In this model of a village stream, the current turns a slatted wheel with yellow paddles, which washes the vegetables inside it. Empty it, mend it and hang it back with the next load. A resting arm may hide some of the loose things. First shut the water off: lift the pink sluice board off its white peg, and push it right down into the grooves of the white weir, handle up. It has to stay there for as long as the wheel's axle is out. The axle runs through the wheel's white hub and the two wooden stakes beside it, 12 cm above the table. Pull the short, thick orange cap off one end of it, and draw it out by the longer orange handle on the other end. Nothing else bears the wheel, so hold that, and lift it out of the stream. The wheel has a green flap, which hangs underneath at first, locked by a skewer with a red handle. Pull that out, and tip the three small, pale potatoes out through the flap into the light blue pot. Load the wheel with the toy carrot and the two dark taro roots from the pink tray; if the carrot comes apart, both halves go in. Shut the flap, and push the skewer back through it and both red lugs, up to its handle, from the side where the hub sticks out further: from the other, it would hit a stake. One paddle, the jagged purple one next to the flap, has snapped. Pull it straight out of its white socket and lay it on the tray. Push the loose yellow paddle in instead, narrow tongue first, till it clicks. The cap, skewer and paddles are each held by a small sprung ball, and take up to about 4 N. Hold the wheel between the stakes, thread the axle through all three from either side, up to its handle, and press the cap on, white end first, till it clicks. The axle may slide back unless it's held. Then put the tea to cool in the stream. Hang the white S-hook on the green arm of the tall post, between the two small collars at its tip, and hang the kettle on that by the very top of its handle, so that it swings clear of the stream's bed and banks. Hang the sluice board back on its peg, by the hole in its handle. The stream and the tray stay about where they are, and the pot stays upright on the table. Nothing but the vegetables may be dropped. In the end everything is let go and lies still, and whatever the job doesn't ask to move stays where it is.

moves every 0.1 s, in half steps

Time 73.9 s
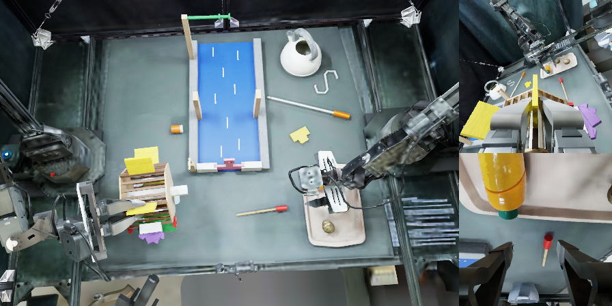C572 R548731296450586493514500401050 L457677279593526526489451586006

R574496535500500494505 L535472484463500489494
R550498524 L527474488473500490494
R552502524502500494500 L525474490473500490494
R564504529502502494500 L529474492469500492494
R574504535502500494500 L533474492463500491494
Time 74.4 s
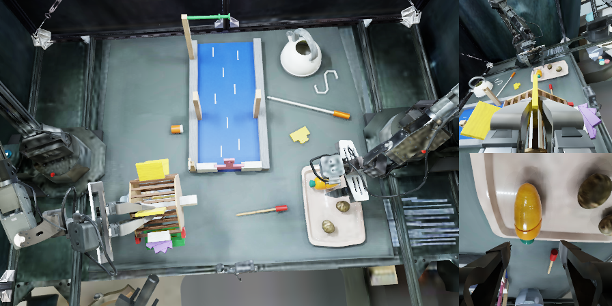C572 R562729302453588493514499401053 L462677277594528521489467594006

R550504524 L526474496473500492494
R525506512 L530476498467502490494
R508506503 L538476501457502489494
R504506502 L545482511453502489494
R504506502 L547488519453502491494
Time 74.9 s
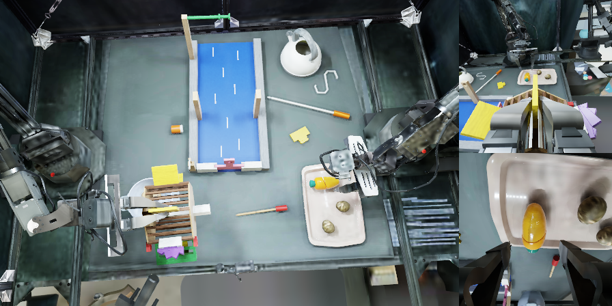C572 R566729304453588493514499401053 L469676278595529512489494599006

R502506502 L546492525453502491494
R502506502 L546494529453502491494
R502504500 L546498535453502491494
L545498539455502491494
L545502545454504493494
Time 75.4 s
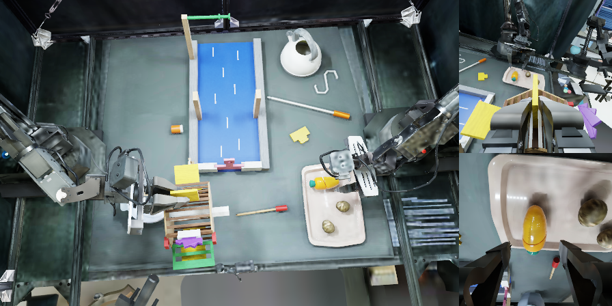C572 R567730304454589493514500401053 L478679284596528502490526596006

L545504549456504493494
L546506555456504493494
L546506557458504493494
L544508555462504493494
L531508538478504496494
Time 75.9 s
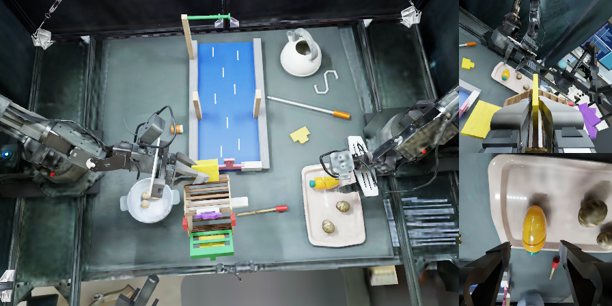C572 R567730304454589493514500401053 L488683297597523491493561579006

L529508536484504497494
L522502524486506497494
L531506540480504497494
L526502532484502497494
L535504543478502494494
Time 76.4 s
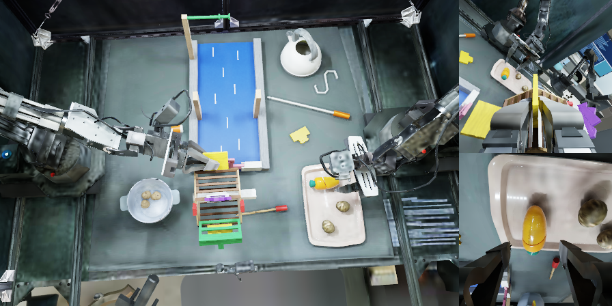C572 R567730304454589493514500401053 L493687304596522485494572569006

L528496530482502493494
L539494543476502492494
L551490550468502494494
L543484543474502492494
L545480543476502492494
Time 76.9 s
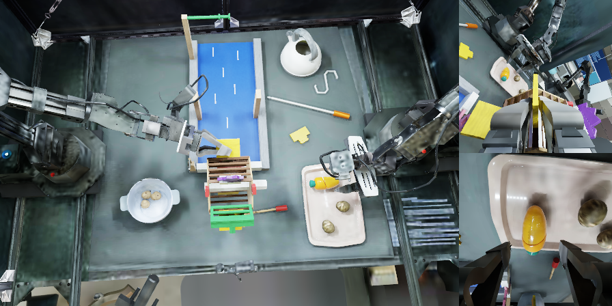C572 R567730304454589493514500401053 L500691313596519480495584554006

L545478537473504492494
L547476541473502492494
L534474532483500491494
L530474524485500491494
L531472520484500493494
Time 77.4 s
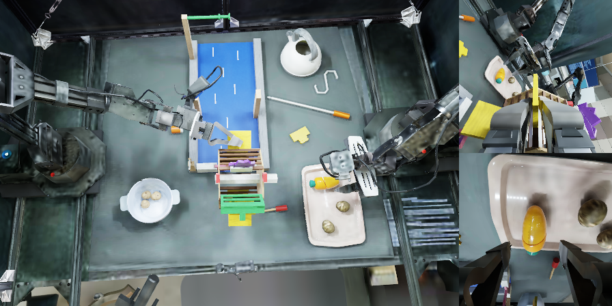C572 R567730304454589493514500401053 L507692318596515475497591541006

L530472522484498493494
L526470526486498493494
L525470522486498493494
L523470520488498493494
L523472520488498493494
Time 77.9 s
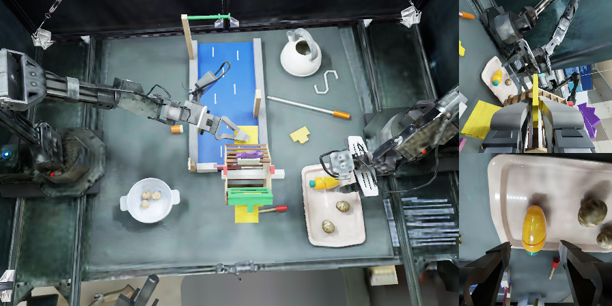C572 R567730304454589493514500401053 L510692321596513474496594534006

L523470520488500493494
L519470519490498493494
L515470515492498493494
L511472511494498494494
L509470509495498492494
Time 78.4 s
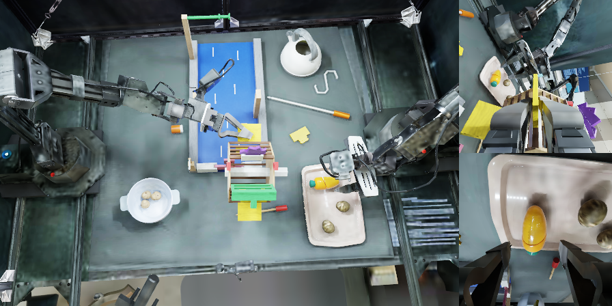C572 R567730304454589493514500401053 L512691322596512473496595531006

L509470509497498492494
L509470513496496494494
L507476511496498494494
L504484504
L502488502
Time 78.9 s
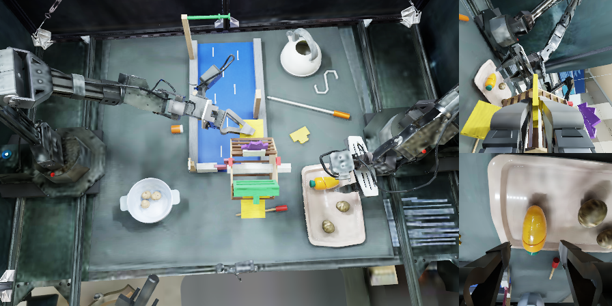C572 R567730304454589493514500401053 L513689323596509474499596529006

L500496500
hold
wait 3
R488520499
R478540494
R472554498
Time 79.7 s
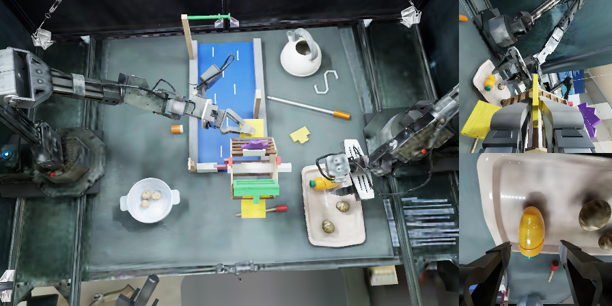C572 R564734303454588493514499401053 L513688323596508474500596529006

R470556500
R480536503
R494518504
R498504504502500498471
R498502504500500498471
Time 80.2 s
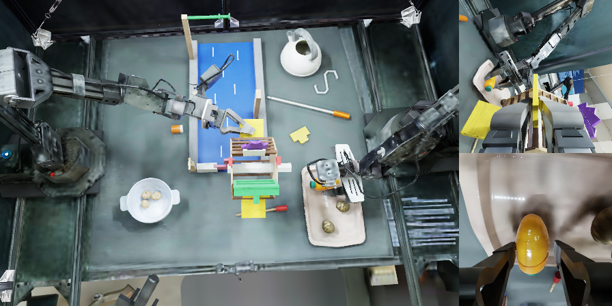C572 R562740303454589493514500401041 L513688323596508474500596529006

R498500504500502500483
R496500504500502500492
R498500504502500500492
R498500504500500500492
R496458502
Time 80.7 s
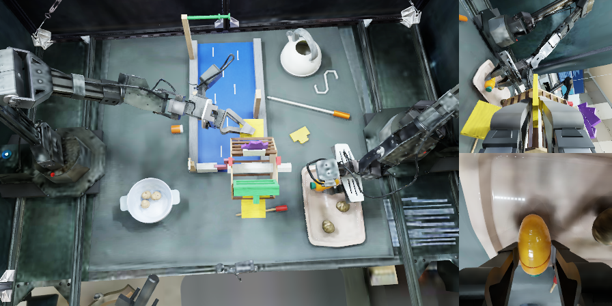C572 R562739303455589494515501401032 L513688323596508474500596529006

R496418502502502500490
R486386495500508502490
R479376488498508502490
R471372482500506502490
R465368481502506502490
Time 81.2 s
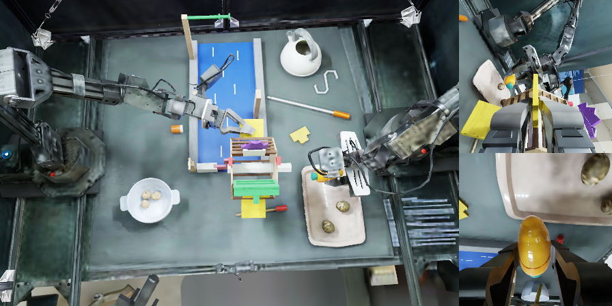C572 R558717304455589499510504401031 L513688323596508474500596529006

R461368479504504504490
R457368479504504504490
R456368477504504504490
R452370476504504502490
R446372476504502502490
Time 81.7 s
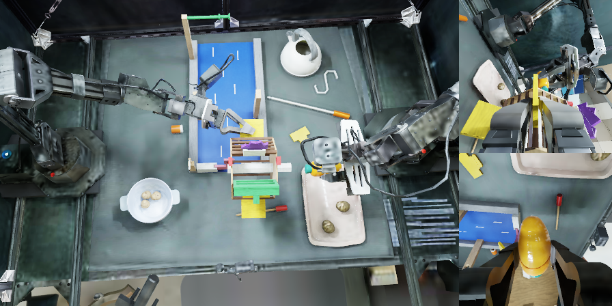C572 R548690300455589505506508401031 L513688323596508474500596529006

R442374476504504502490
R429380477506506500490
R421386478506506500490
R419412482504504500490
R421436486502504498490
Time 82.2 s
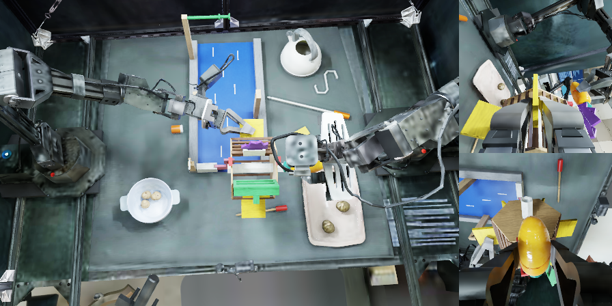C572 R534670296457590511503513401031 L513688323596508474500596529006

R421448488500504498490
R448462492500504500504
R450486494498502500490
R446502494498500500493
R442506498498502500493
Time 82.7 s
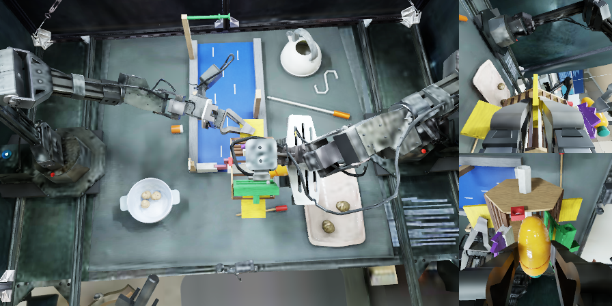C572 R519668294462591513501515401031 L513688323596508474500596529006

R448500500498502502493
R466494496
R480496499
R486500499
R488502503498498504490
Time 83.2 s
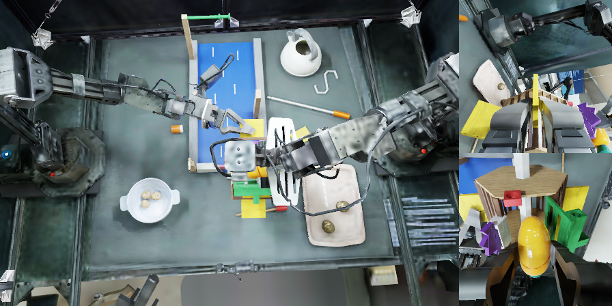C572 R512671295462592513500515401031 L513688323596508474500596529006

R492506503
R494506504
R496506502
R496506502
R496508502500500500490
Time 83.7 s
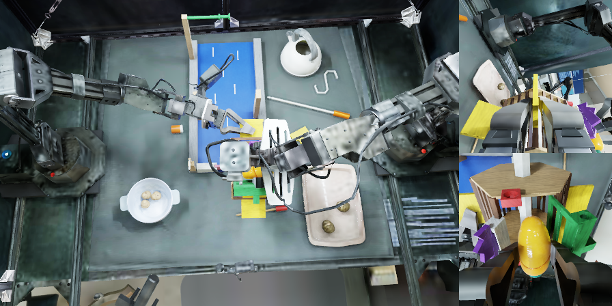C572 R511674295463592513501514401031 L513688323596508474500596529006

hold
R500494500
R502490498
R502486498
R502486498
R502486498
R502486498
R500488498
R500488498
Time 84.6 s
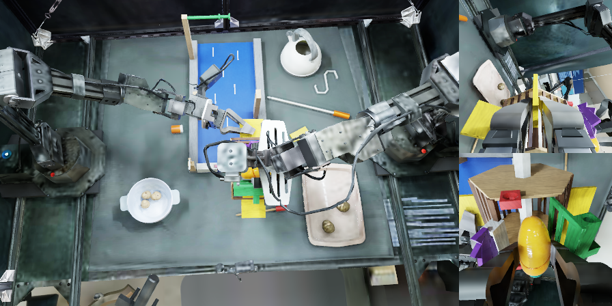C572 R510676296464592514500515401031 L513688323596508474500596529006

R500488500
R500490500
R500494500
R500496500
hold
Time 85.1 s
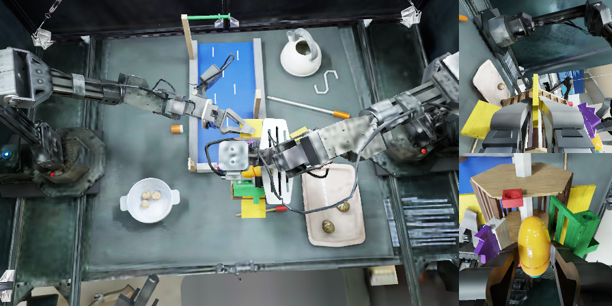C572 R511675296463592513500515401031 L513688323596508474500596529006

hold
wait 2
R500508504
R500518506
R502518506500498500504
R503518508
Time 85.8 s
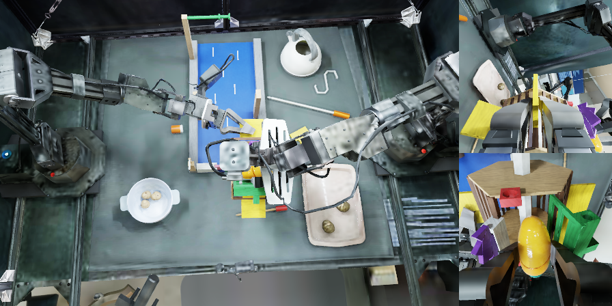C572 R510675296461591512501514401031 L513688323596508474500596529006

R504512506500500498514
R504512506500502496508
R504512504
R504512504
R502510504
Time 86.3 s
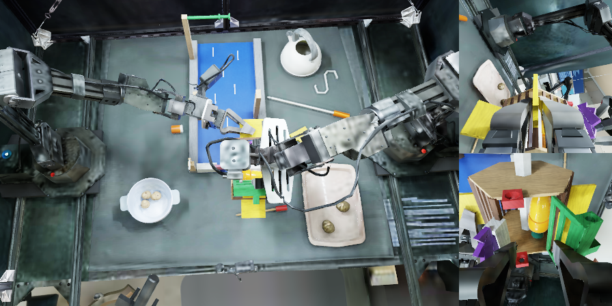C572 R510676296462592512501513401039 L513688323596508474500596529006

R502510504
R502506502
R505466492
R507428480
R531426482496496504504
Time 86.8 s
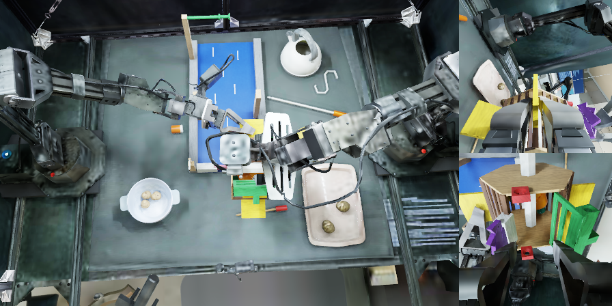C572 R512670297464592513499514401039 L513688323596508474500596529006

R555444484494490506500
R571454489490488505500
R579480490492490505505
R581506490492492503505
R581522486492492503500
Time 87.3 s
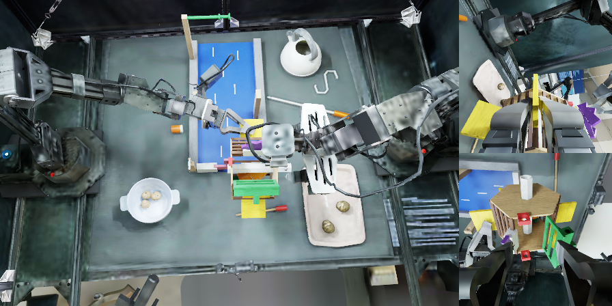C572 R527664296460591506505508400047 L513688323596508474500596529006

R553518486496494504500
R547528485496496504500
R551542486496496504500
R563552484496496504500
R543538485
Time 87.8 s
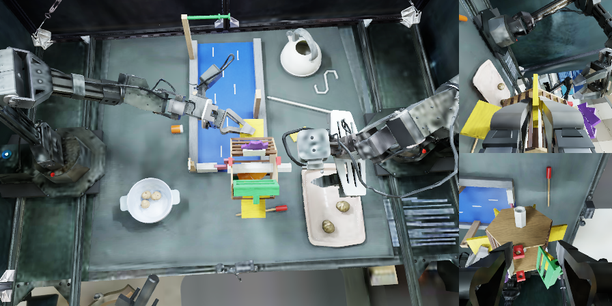C572 R540671295457590501506504400047 L513688323596508474500596529006

R539542485498496502507
R543554487498498502507
R551564484
R537546485
R533550486500496502500
